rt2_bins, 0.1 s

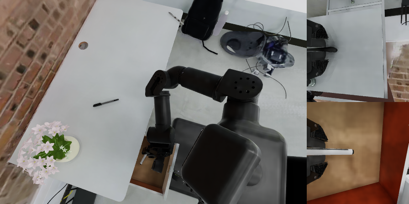R 263 70 -196, 41 36 -84, 91 -16 37, 14. L 75 139 -182, 97 -16 -17, 17 -4 99, 9. Camera 237 10 778, 8 -28 -96, -96 -29 0

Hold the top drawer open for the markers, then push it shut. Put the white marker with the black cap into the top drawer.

0 129 128 128 128 126 130 255 128 128 128 128 128 128 255
